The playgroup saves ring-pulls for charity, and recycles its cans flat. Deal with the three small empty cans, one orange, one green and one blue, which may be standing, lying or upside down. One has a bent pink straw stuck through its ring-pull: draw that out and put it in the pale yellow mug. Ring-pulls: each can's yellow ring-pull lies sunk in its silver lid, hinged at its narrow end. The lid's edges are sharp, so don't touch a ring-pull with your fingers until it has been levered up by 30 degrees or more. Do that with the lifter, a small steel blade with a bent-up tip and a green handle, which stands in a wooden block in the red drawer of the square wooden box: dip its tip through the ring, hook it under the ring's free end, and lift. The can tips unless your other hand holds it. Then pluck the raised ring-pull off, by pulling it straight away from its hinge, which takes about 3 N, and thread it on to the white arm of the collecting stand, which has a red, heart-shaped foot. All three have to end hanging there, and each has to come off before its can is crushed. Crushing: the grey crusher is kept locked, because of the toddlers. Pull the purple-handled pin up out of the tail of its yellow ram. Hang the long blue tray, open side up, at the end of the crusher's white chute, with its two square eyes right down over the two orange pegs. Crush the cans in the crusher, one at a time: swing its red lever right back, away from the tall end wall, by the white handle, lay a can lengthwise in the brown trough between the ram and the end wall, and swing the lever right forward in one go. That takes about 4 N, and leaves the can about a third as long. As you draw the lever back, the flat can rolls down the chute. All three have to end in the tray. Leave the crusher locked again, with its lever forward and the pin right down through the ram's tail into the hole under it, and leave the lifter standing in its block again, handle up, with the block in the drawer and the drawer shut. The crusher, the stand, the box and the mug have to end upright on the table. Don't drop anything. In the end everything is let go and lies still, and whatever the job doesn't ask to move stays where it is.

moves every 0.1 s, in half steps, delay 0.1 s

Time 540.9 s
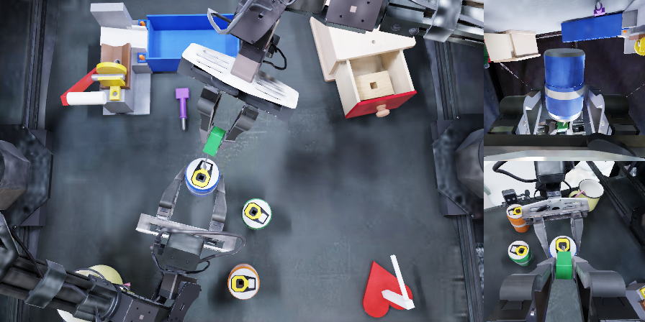C579 R490629283464574443409486539017 L485652278522509597403489523051

R502492496
R502494496
R502494496
R500492500
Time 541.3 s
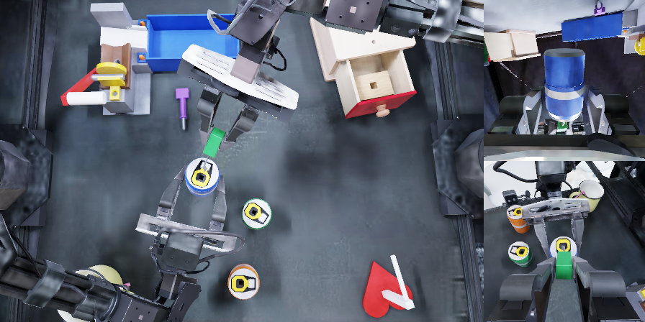C579 R490629283465574443409486538017 L485652278522509597403489523051

R500492498
R500494500
R500496500
hold
hold
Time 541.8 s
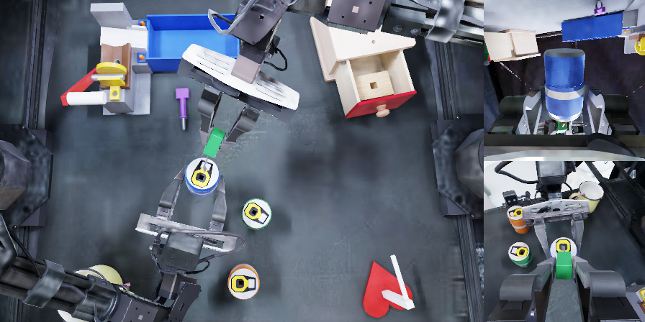C579 R490628283464574443409485538017 L485652278522509597403489523051

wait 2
R500498502496508494490 L499494516506492508490
R500496504495516488490 L498486532511484515490
R502492506491520484490 L497478558517478517490
R502488508491522484490 L498476580517476519490
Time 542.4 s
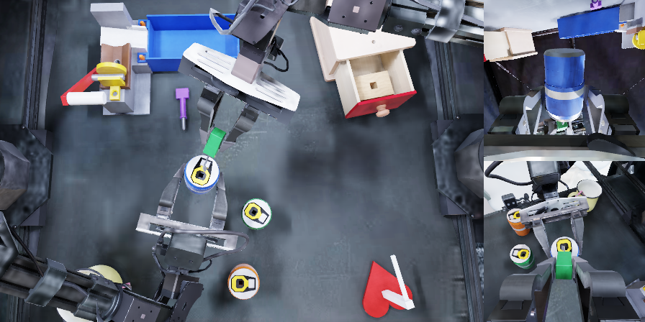C579 R490628283464574443411491544017 L484649280518506598403485519051

R501484510493522486490 L500480584517476521490
R501476520491528484490 L500482576519476521490
R503470526489532479490 L499482568521474523490
R502462532487534477490 L498492544515482517490
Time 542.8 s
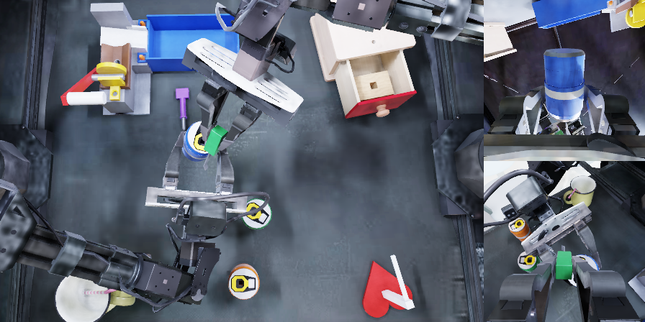C579 R491625284464575444419506559017 L484643293503496600404472502051

R504462538489536475490 L501502524508490508490
R506460542489536475490 L502508508504496504490
R506462542489536475490 L502510504
R506464542487536477490 L502512504502498506490
